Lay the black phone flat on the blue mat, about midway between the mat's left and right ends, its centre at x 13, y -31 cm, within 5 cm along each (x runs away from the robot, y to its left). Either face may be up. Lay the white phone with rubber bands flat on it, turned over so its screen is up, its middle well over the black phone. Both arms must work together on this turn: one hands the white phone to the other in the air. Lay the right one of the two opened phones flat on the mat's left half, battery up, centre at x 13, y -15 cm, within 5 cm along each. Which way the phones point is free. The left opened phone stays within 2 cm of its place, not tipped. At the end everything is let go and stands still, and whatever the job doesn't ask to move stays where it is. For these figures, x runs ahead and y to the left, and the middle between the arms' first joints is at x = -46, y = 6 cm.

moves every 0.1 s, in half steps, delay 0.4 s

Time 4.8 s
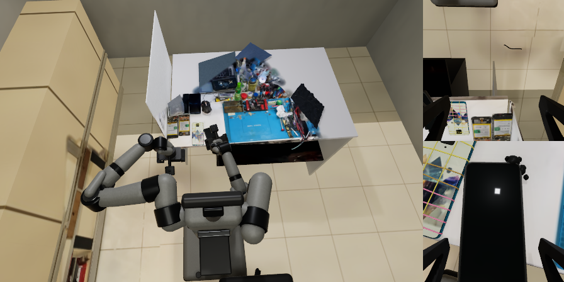C563 R500824417482577561595499530089e538784313 L447782363497600500400497493089e390717302

R502508508
R504506504e486502497
R504506504e484502495
R500504502500500502460
R500506498498500500460
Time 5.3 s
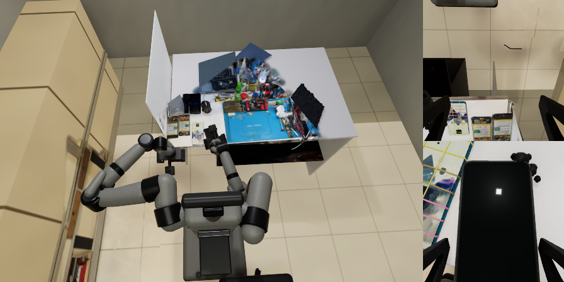C563 R498830420481577561595500530089e534783315 L447782363497600500400497493089e390717302

R502504500500500500460
R502502500500500500460
R502502500500500500460
R504482496
R504462494
